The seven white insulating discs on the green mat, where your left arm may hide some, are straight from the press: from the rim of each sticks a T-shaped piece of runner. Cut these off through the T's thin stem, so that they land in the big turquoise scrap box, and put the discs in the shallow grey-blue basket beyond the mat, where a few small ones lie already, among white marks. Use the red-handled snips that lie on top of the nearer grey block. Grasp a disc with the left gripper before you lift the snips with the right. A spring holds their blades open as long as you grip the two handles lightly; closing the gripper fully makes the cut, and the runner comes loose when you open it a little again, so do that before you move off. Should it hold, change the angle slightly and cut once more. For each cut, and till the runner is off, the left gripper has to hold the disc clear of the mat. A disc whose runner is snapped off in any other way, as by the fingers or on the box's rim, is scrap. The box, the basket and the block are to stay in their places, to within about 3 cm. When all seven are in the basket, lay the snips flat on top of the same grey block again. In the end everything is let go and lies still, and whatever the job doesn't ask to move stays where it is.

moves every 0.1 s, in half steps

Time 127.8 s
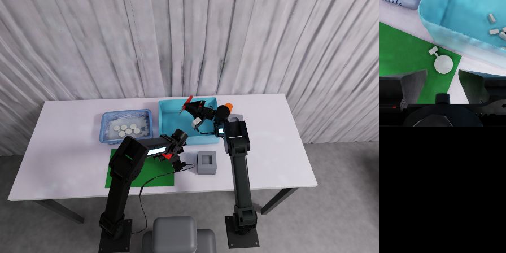C557 R493724428405486528488599507026 L474767386486591539591497541051

L498510514511496508500
L502506514511496506500
L500506514511496506500
L498508512509496505500
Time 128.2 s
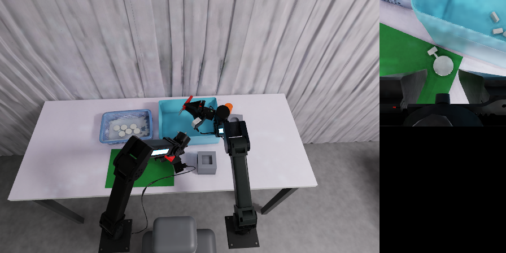C557 R493724428405486528488599507026 L474770387481589542591500542051

L498506514509496505500
L498502512508496503500
L501494510506498501500
L501492510506498499500
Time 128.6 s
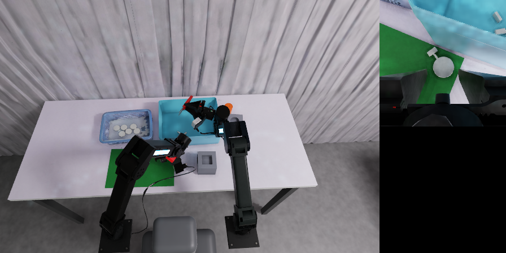C557 R493724428405486528488599507026 L474772387479588543591501542051

L501492508506498499500
L501492508
L499492508
L501492506
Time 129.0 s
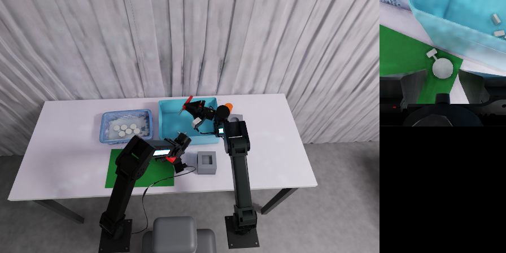C557 R493724428405486528488599507026 L474771388479587544590500543051

L501494504
hold
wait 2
L500506500
L500512500
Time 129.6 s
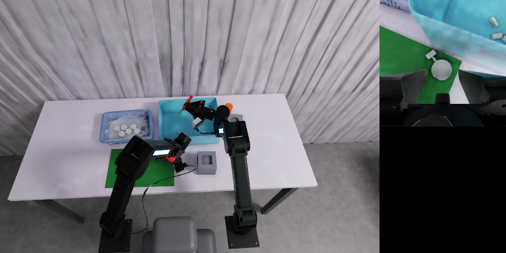C557 R493724428405486528488599507026 L474771388480587545590499543051

L500516500
L498520498
L498520498
L498514498
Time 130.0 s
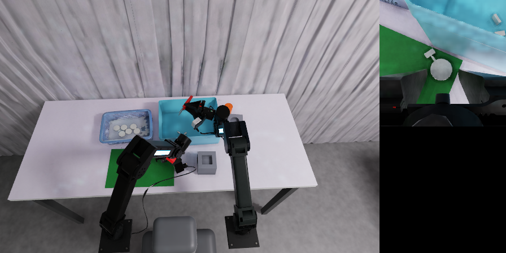C557 R493724428405486528488599507026 L474773389479587546590499543051

L498508498
L498506498498500502460
L498506498498500502460
L499506496498500500462
